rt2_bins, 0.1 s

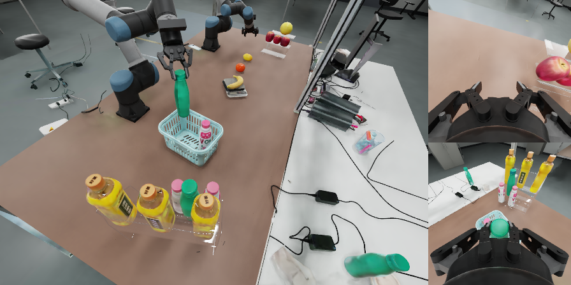R 390 -566 388, 52 -48 -71, -68 -73 0, 38. L 319 694 132, 4 65 -76, 97 16 18, 85. Camera 755 -1085 759, -23 59 -78, 90 43 7

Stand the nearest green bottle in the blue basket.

0 128 128 128 128 128 128 254 128 128 128 128 128 128 1
